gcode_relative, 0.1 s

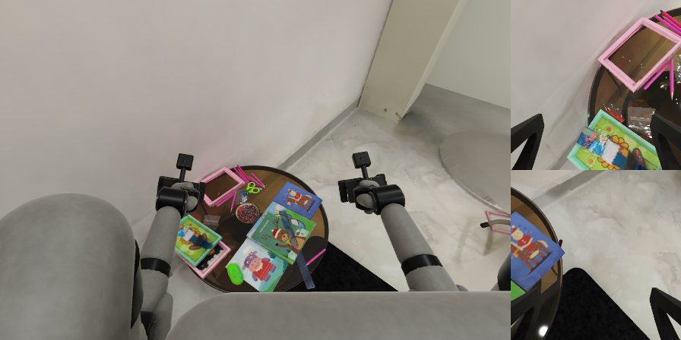R 591 -271 251, 74 -11 -67, 3 -98 20, 89. L 587 286 250, 73 15 -66, -1 -97 -23, 89. Base. Camera 63 59 874, 69 0 -72, 0 -100 0

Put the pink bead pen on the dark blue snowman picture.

M100 (base) 3.6 -1.0 0.5
